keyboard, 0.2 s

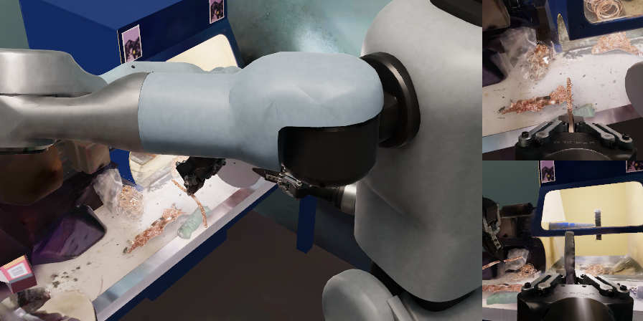R 36 794 1038, -90 1 44, 43 9 90, 13. L -97 782 947, -25 91 33, 80 0 60, 7. Camera 877, 0 60 80, 100 0 0

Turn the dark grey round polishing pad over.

R> f2 k16 q1 j7 x13 L> x7
